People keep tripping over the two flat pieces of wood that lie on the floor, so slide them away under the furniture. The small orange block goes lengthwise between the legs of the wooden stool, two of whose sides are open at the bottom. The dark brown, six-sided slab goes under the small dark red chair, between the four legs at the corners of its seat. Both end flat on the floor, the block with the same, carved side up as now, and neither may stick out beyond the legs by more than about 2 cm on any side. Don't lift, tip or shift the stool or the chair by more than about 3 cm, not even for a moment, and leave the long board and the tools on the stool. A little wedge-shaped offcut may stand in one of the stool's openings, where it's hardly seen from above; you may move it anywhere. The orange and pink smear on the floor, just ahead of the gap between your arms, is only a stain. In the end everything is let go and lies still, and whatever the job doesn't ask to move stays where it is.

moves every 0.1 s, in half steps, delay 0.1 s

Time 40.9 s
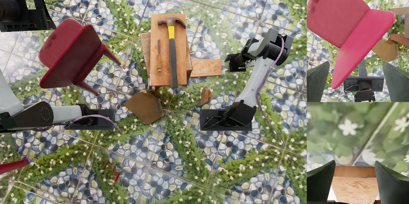C585 R613788332502600500505500400066 L410625318500588548600499501087

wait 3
R502498504
hold
R488500499500500504500
R474500496498500506500
R460502493497500510500
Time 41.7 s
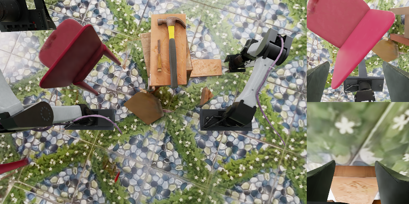C585 R612788331501600499506499400066 L410625318500588548600499501087

R453502491497502514500
R451500489497504514500
R449500488497506516500
R439500488497506518500
R429498489499506520500
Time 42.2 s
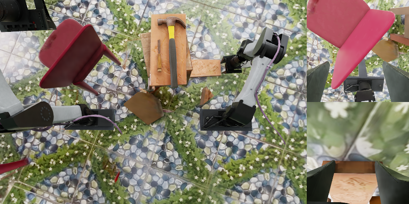C585 R606789329499600497507497400066 L410625318500588548600499501087

R418498490498504524500
R412496494500506524500
R412494502502504524500
R406494499500504524500
R408492504500504522500
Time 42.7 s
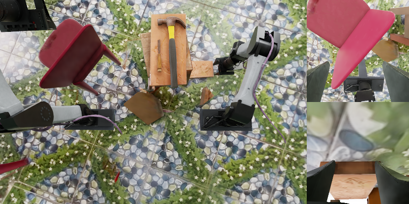C585 R593790326490599494508495400066 L410625318500588548600499501087

R407492506501504520500
R408492504501504520500
R410492504501504518500
R410492504499504516500
R410492502499504516500
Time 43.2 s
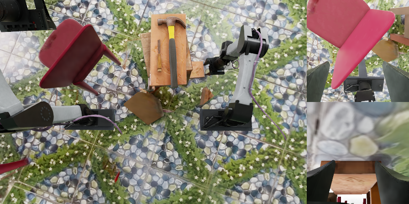C585 R577790326485599494512496401066 L410625318500588548600499501087

R412492502499502516500
R412490500499504514500
R412490500497504514500
R412490498497504514500
R414490500497504514500
